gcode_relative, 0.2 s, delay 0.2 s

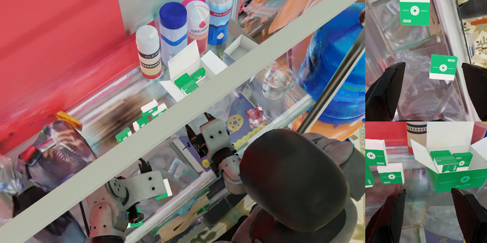R 296 -37 61, 95 -15 -26, -15 -99 2, 46. L 227 185 65, -8 -24 -97, -94 33 0, 59. Camera 15 222 959, 31 -24 -92, -61 -79 0

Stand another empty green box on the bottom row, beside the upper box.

T1 G91 G1 X-13.7 Y-24.8 Z-2.9 A0.4 B1.9 C-1.5 S55.2
T2 G91 G1 X1.9 Y-19.8 Z-3.7 A3.8 B-1.3 C0.3 S59.8
